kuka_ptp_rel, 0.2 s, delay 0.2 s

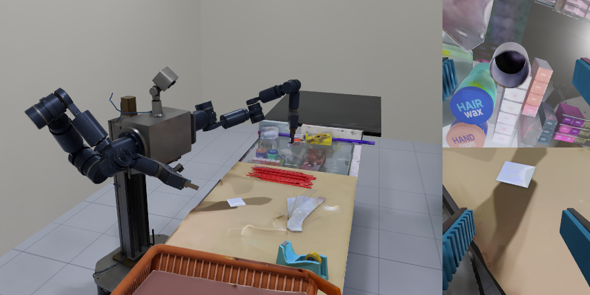R joints 67 57 84 121 54 37 -133, 435 -231 136, 35 76 -55, 91 -42 1, 54. L joints -21 26 -5 -67 -89 115 -31, 442 709 55, 0 0 -100, 47 -88 0, 71. Torso joints 491. Base. Head 24 43. Camera 1294 -1354 799, -51 79 -34, 84 54 0

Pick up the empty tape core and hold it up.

R: GRIP(54.5)
L: PTP_REL {A1 1.04, A2 -1.33, A3 -0.32, A4 -1.94, A5 -0.07, A6 -0.56, A7 -0.64}
L: GRIP(47.4)
